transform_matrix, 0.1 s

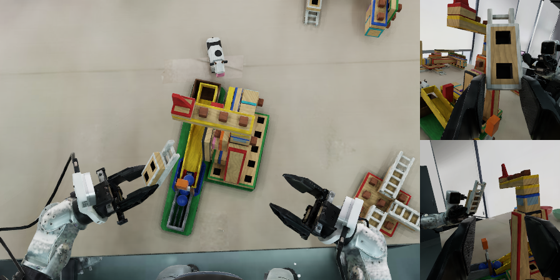R 217 -112 204, 47 82 33, 88 -45 -14, 51. L 248 102 195, 36 -89 27, -93 -33 18, 31. Camera 78 5 928, 31 -1 -95, -2 -100 0
right matrix: -0.032 0.881 0.472 0.217 -0.360 -0.451 0.817 -0.112 0.932 -0.144 0.332 0.204; gripper: 0.051
left matrix: 0.073 -0.928 0.364 0.248 0.312 -0.326 -0.893 0.102 0.947 0.179 0.266 0.195; gripper: 0.031

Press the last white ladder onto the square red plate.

right matrix: -0.066 0.951 0.301 0.210 -0.423 -0.300 0.855 -0.083 0.904 -0.071 0.422 0.213; gripper: 0.052
left matrix: 0.033 -0.979 0.200 0.229 0.370 -0.174 -0.913 0.071 0.928 0.104 0.357 0.207; gripper: 0.000
